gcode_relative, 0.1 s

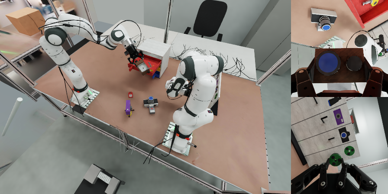R 321 -602 192, 5 -99 -9, -33 -10 94, 48. L 311 15 355, -27 -70 -66, 79 -55 26, 73. Camera -466 -403 1069, 53 25 -81, 43 -90 0

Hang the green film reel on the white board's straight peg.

T1 G91 G1 X-0.1 Y-2.0 Z-0.2 A0.0 B0.0 C0.0 S7.8
T2 G91 G1 X0.0 Y0.0 Z0.0 A0.0 B0.0 C0.0 S32.9
